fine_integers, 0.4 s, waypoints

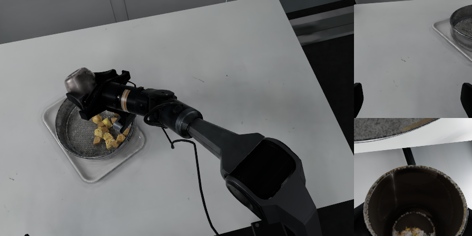R 482 91 150, 57 78 -28, -70 63 34, 74. L 172 300 129, 90 5 -42, 2 -100 -8, 100. Camera 114 -47 765, 37 -9 -93, -23 -97 0
48231,9101,14988,-5543,18710,8924,7360,17182,29998,12873,-25846,428,-16373,9960

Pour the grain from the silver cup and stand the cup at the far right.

47979,9012,14522,-5452,18837,8807,3319,17185,29994,12881,-25846,425,-16378,9960
